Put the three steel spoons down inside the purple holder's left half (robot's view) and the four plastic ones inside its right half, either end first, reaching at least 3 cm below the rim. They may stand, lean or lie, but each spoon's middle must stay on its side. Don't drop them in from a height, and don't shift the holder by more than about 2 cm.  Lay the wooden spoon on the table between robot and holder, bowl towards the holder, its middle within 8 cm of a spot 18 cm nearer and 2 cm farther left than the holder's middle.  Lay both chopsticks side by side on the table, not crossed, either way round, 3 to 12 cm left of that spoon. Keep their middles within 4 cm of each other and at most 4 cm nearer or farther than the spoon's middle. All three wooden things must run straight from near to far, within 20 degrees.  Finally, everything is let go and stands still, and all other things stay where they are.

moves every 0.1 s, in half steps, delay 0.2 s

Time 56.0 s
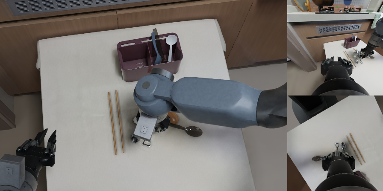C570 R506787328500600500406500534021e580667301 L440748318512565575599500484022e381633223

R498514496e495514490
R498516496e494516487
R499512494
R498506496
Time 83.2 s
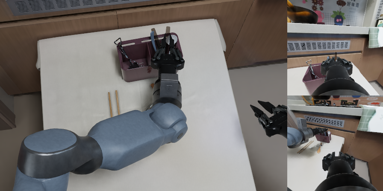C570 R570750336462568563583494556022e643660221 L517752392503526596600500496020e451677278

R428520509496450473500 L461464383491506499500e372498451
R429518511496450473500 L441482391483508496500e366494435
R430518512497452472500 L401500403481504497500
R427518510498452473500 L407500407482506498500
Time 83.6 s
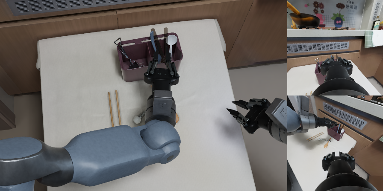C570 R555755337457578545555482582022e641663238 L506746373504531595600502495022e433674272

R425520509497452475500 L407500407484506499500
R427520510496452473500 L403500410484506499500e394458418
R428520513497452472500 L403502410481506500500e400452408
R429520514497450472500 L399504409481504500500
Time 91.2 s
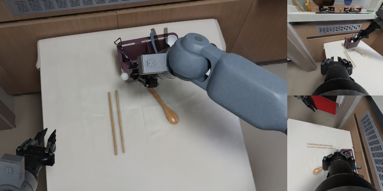C570 R490757361452584524491468594004e595678286 L439748318512565575599500484022e381634222

R492458542504542538497
R493460541504542538497
R497462541506542539497e469546426
R503468540505542541497
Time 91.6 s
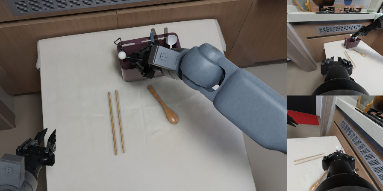C570 R488748372441568544529467590004e595687274 L439748318512565575599500484022e381634222

R508472539503542540497
R515474540504544538497
R517476540504544538497
R518486535504542538497e461516465
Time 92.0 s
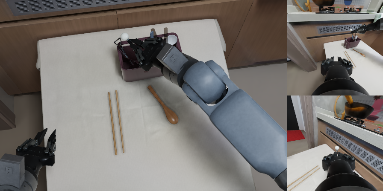C570 R489740381441548565563477574004e587695260 L439748318512565575599500484022e381634222

R520490539504542538497e464510479
R515538524502530527497
R506580509501518517497
R513606499498510506497e485496519
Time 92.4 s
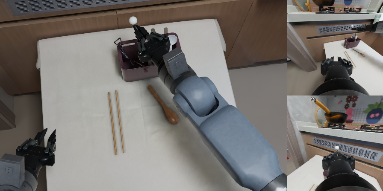C570 R492736390452530583586495551004e579698254 L439748318512565575599500484022e381634222

R509604494e498492532
R507576497
R505562496
R499546497
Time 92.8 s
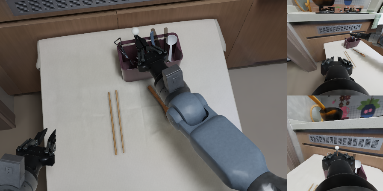C570 R494755390456527586589500546004e574698257 L439748318512565575599500484022e381634222

R499538497e500492526
R499522497e508494521
R502508501
hold
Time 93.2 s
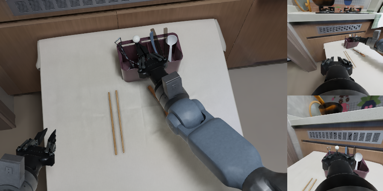C570 R494762389456528585589500546004e573697260 L439748318512565575599500484022e381634222

hold
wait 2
R500500500500500500531
R500500500500500500531
R500500500500500500525
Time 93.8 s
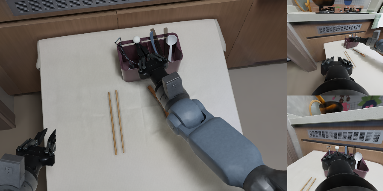C570 R494762389456528585589500546007e573696261 L439748318512565575599500484022e381634222

R500500500500500500508
hold
hold
hold
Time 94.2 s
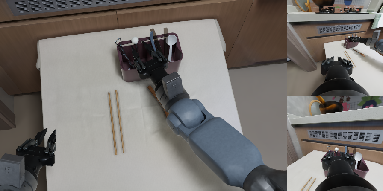C570 R494762389456528585589500546034e573696261 L439748318512565575599500484022e381634222

hold
R522474455497500498500
R546448410495500497500
R538466408477498488500
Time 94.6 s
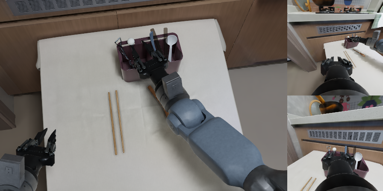C570 R495761388456529585589499546034e575697259 L439748318512565575599500484022e381634222

R515490436458496480500
R508492462455496478500e534488522
R514506466456496476500e520486543
R512510467455494474500
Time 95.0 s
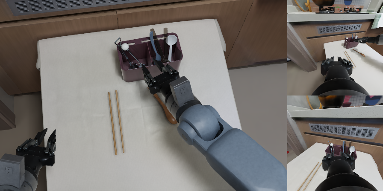C570 R503761372461553575589499547034e589697250 L439748318512565575599500484022e381634222

R509514468453496473500
R509514470455498474500
R529526469451494466500e547348730
R545546460443494459500e501320731
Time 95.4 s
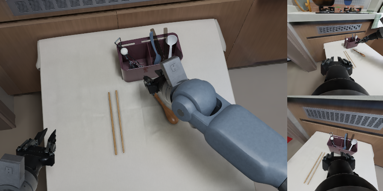C570 R503765363470581550587502549034e592688269 L439748318512565575599500484022e381634222

R559558460439494454500e446304717
R575576465439496451500e383296694
R582582476441498451500e303298656
R573550511468500465500e344360592
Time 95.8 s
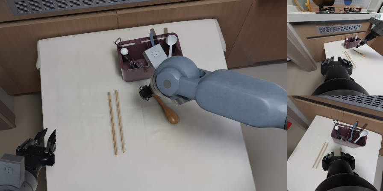C570 R503776349484598514584506553034e588664300 L439748318512565575599500484022e381634222

R564514548492504476500e404418546
R543490563508502488500
R509500508
R499504494
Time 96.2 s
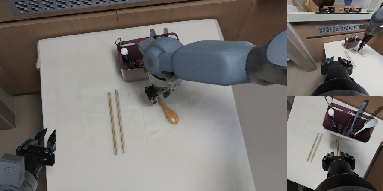C570 R513781351499600501585500552034e570646315 L439748318512565575599500484022e381634222

R499502494
R500502496
R500502496
hold
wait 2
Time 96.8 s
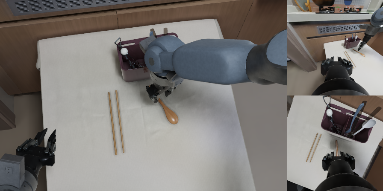C570 R513782351499600500585500553034e569645315 L439748318512565575599500484022e381634222

hold
R499506502499496497500
R500512504499492497500
R498506511501492498500
R505506515
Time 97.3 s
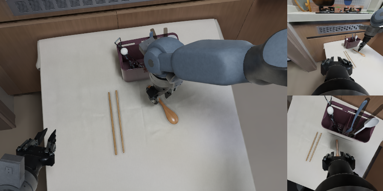C570 R512784349500600499583501555034e567645315 L439748318512565575599500484022e381634222

R502510511502496501500
R501510506
R502512504
R500512504
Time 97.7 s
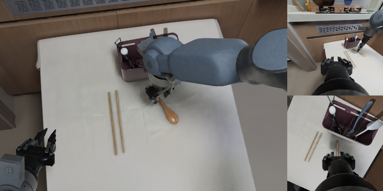C570 R513785351500600500582500558034e564645314 L439748318512565575599500484022e381634222

R499510502
R501512503
R498512503e483504496
R500510504e483502496
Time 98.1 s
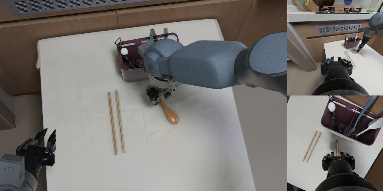C570 R513787351500600500582500558034e563647314 L439748318512565575599500484022e381634222

R500510507
R500512507
R501512503
R501504503
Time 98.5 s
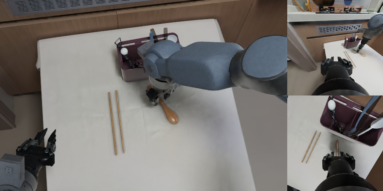C570 R513790351500600500582500558034e561648313 L439748318512565575599500484022e381634222

R500500500
hold
R500498500
R500496500
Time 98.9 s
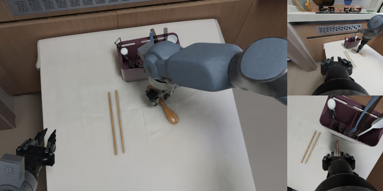C570 R512790351500600500582500558034e561648313 L439748318512565575599500484022e381634222

hold
R500498504500500500466
R500498504500500500466
R500498504500500500477
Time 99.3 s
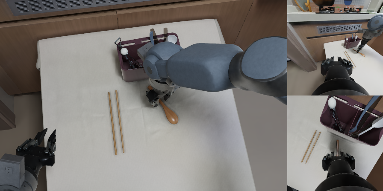C570 R513790351500600499581500558023e561648313 L439748318512565575599500484022e381634222

R499498502500500500492
R499498502500500500492
R499498502500500500492
R499474502
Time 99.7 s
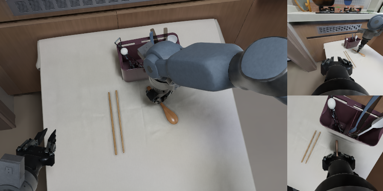C570 R513790351500600499582500558009e562646314 L439748318512565575599500484022e381634222

R499450502
R499436502
R498438496
R497464493
R498486496
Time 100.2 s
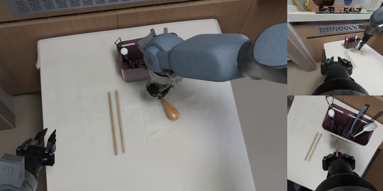C570 R513779352500600500582500558009e565641316 L439748318512565575599500484022e381634222

R502500494
hold
hold
hold
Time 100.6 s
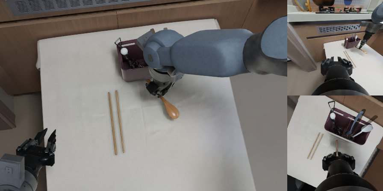C570 R513777351500600499581500558009e565637317 L439748318512565575599500484022e381634222

R496500495500476500492
R490498489500452500492
R487496487500442500492
R489496488500442500492
R489496488501442498492
R487496487500442500492
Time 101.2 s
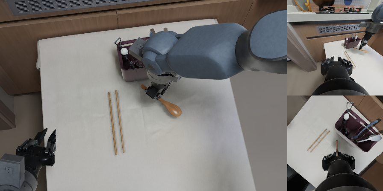C570 R510777349500600499554501584009e560633318 L439748318512565575599500484022e381634222

R485498486500444500492
R490498489501444498492
R485500483500442500492
R483500482499444502492
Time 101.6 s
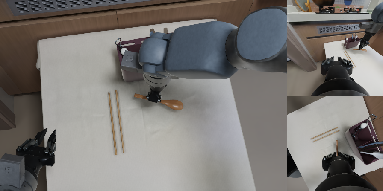C570 R508776348501600500514500599009e556630318 L439748318512565575599500484022e381634222

R484500480497444501492
R484500480497442501492
R481502481499444502492
R484504480499444502492
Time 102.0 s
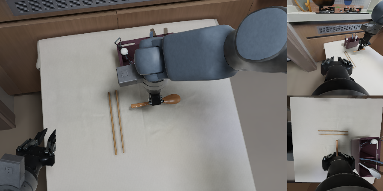C570 R506775345501600500472500596009e556630318 L439748318512565575599500484022e381634222

R485504479497442501492
R485504479498444499492e507516497
R484504480498444499492
R485506479497444501492
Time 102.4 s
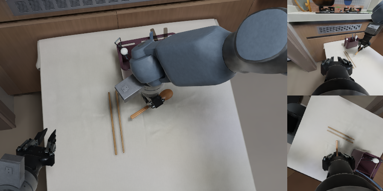C570 R503776343501600501439500579009e556631318 L439748318512565575599500484022e381634222

R486506484499444502492
R486508481497444501492
R487510480498442499492e508526495
R485510483500444500492
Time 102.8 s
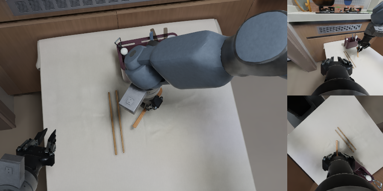C570 R501776340500600501412500548009e556633317 L439748318512565575599500484022e381634222

R486510481497446501492
R486510484498444499492e504522493
R488528485500454500492
R491546487499464502492
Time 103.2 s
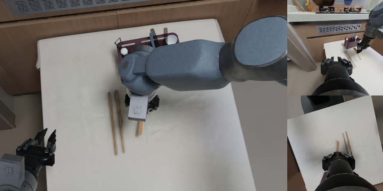C570 R498778337501600501400501501009e556638316 L439748318512565575599500484022e381634222

R496550491497480501492
R496546495
R500536500
R501526498
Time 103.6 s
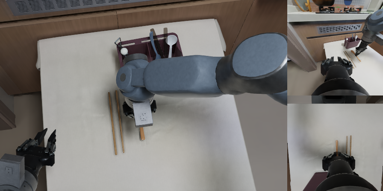C570 R497787336500600500401500485009e557647313 L439748318512565575599500484022e381634222

R501512498
R499504497
hold
hold
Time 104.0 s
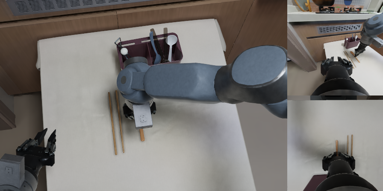C570 R497790336500600500401500485009e557652311 L439748318512565575599500484022e381634222

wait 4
R501502498500500500514
R501502498500500500514
R501502498500500500511
hold
hold
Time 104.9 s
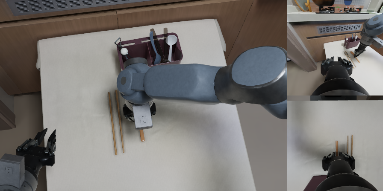C570 R497790335500600500401500485020e557652311 L439748318512565575599500484022e381634222

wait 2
R509450501
R516400501
R545394500e604440531
R575416486e626456514
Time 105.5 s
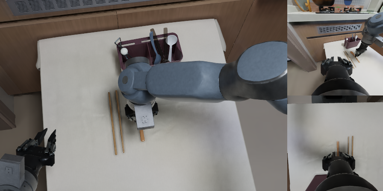C570 R500782336501600500401501486021e565648313 L439748318512565575599500484022e381634222

R601436479
R593432484
R597432486
R604434486
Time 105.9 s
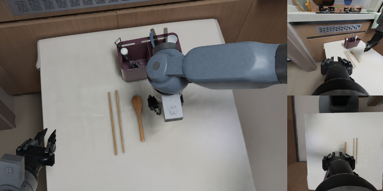C570 R517769335501600500401501486021e584638316 L439748318512565575599500484022e381634222

R557458489e571476481
R510484492e525502490
R485498493
R494498498
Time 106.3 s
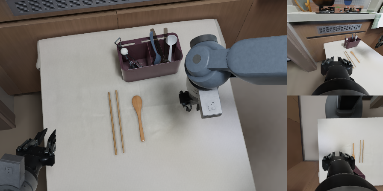C570 R533759333500600500401500486021e602629313 L439748318512565575599500484022e381634222

R494498501
R496498502
R496498502
hold
hold
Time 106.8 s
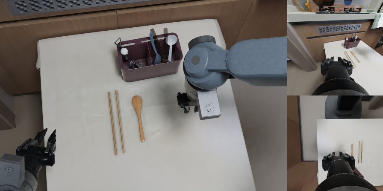C570 R532759333500600500401500485021e602630313 L439748318512565575599500484022e381634222

hold
hold
hold
hold
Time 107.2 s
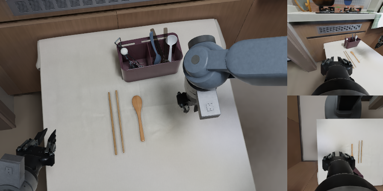C570 R532759333500600500401500485021e602630313 L439748318512565575599500484022e381634222

hold
hold
hold
hold
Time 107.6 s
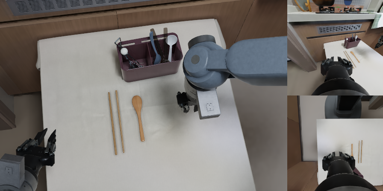C570 R532759333500600500401500485021e602630313 L439748318512565575599500484022e381634222

hold
hold
hold
hold
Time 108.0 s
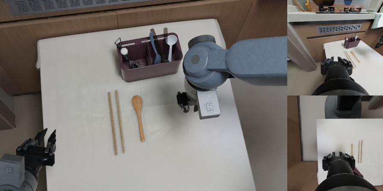C570 R532759333500600500401500485021e602630313 L439748318512565575599500484022e381634222

done
